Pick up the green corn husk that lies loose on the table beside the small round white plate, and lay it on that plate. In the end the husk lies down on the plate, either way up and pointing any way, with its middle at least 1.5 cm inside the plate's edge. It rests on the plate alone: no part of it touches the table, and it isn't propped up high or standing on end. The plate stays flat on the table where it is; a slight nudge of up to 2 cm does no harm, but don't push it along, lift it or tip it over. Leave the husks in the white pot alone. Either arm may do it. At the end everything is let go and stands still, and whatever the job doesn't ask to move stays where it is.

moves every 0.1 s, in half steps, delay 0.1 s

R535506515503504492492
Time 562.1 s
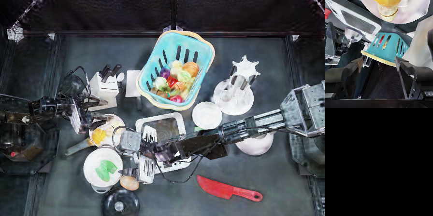C567 R466722299422562500493491401062 L460715335584547528454533582063

R571512530508508484492
R607502548511512479485
R624494559512516477489
R635502563513518472483
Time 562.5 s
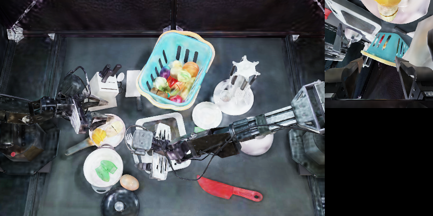C567 R480727305430571507488498401048 L460715335584547528454533582063

R637506567513518472488
R640514567513516472486
R641522565513516472491
R633532560513514475493
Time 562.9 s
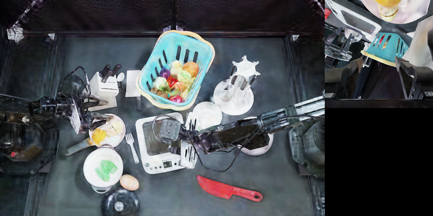C567 R505730316445581519479509403028 L460715335584547528454533582063

R623540556512512477500
R596538543508510484500
R572532536506508487500
R539518520503506495500
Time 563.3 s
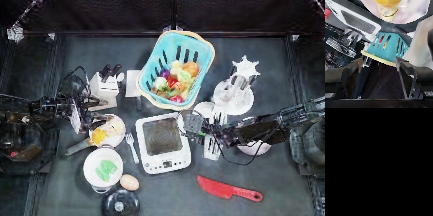C567 R524737325457586528475518405023 L460715335584547528454533582063

R518508509
R507502504
hold
hold
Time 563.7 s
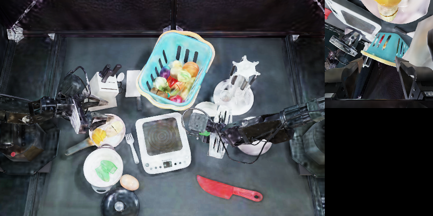C567 R528739327459586529474520405023 L460715335584547528454533582063

hold
hold
hold
R502514501
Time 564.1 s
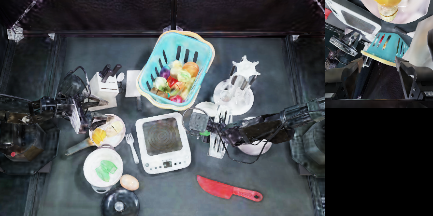C567 R528739327459586529474520406023 L460715335584547528454533582063

R500526500
R500536500
R503542499
R503538499
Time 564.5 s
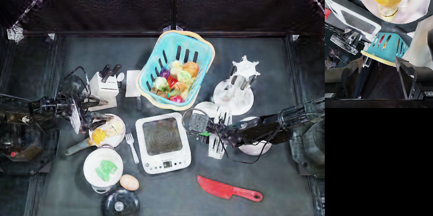C567 R528742327458586530473519406023 L460715335584547528454533582063

R504534498
R503528499
R504524498
R504518498500498496477
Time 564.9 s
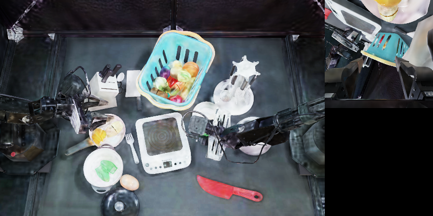C567 R527746327458586529473519406023 L460715335584547528454533582063

R506514499500498496477
R506512499500498496491
R506512499
R506512499
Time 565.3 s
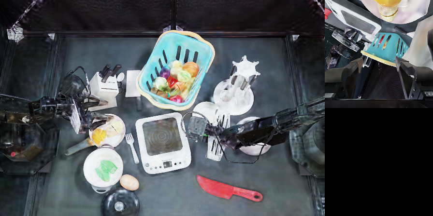C567 R527746327457586529474519406004 L460715335584547528454533582063

R507512500
R503508495
R502504489
R501502479
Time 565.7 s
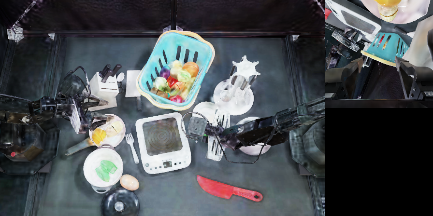C567 R527746327458586529474520405004 L460715335584547528454533582063

R498502473
R493494470
R491486469
R492472476
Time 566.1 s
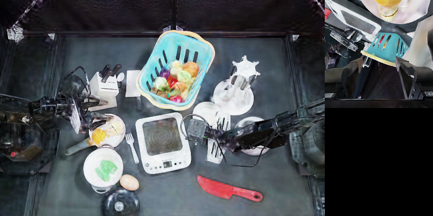C567 R528746324460587530473520406004 L460715335584547528454533582063

R492460486
R488452493
R488452497
R488466497
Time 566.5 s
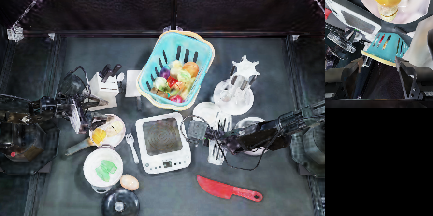C567 R529742323461587530474521406003 L460715335584547528454533582063

R486476496
R488482497
R486482496
R488484497
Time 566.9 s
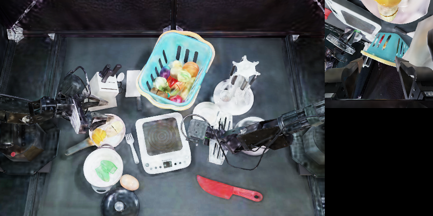C567 R529740323461587530474520406003 L460715335584547528454533582063

R488484497
R490488496
R494492499
R497496498
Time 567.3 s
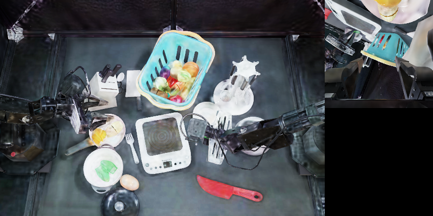C567 R527739322460587529474520406003 L460715335584547528454533582063

hold
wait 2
R505500522499508497498
R513500546498516496498
R521502568499524494498
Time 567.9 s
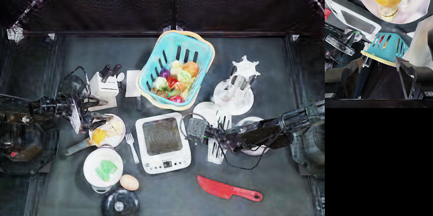C567 R527738324460587530473520406003 L460715335584547528454533582063

R524500579499528494498
R521512568499522494498
R519522557498518496498
R513530539498510496498
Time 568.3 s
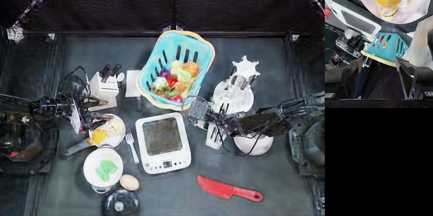C567 R530739335467588534461520410003 L460715335584547528454533582063

R514540527498506496498
R514538516
R514536511
R516528508499502494514
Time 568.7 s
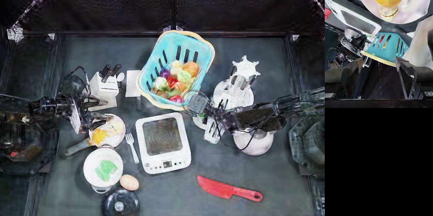C567 R530742339467588534458519411003 L460715335584547528454533582063

R516522505499502494511
R516518505499504494507
R516518505499504494500
R516518505500504496500
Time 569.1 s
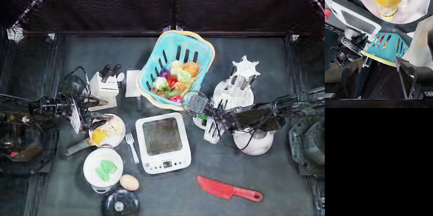C567 R530743340467588534458519411013 L460715335584547528454533582063

R516516505
R513488501
R507458500
R495428478500500500526
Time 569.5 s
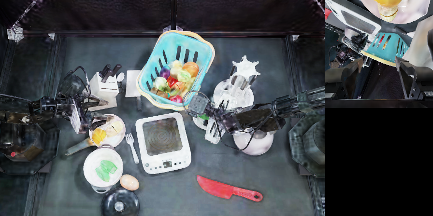C567 R533743340470589535458520412013 L460715335584547528454533582063

R483410456498500503526
R477412443500500504532
R478422441500498504519
R482450461500498504509
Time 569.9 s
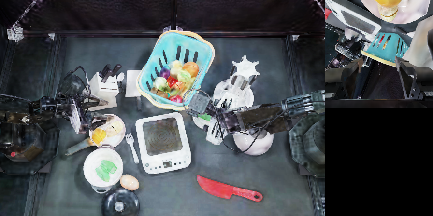C567 R532731335471589535457521412050 L460715335584547528454533582063

R487472480
R488484493
R489486495
R489486495
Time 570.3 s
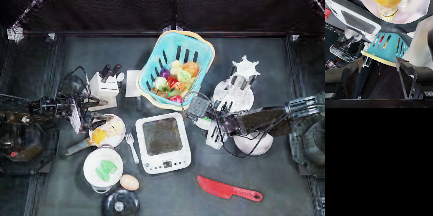C567 R531728332471589535457521412055 L460715335584547528454533582063

R489486495
R493488496
R497492498
R497496498
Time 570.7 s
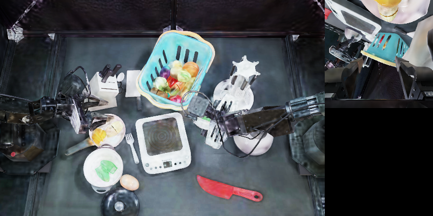C567 R530727331470589535457520412055 L460715335584547528454533582063

hold
hold
hold
hold
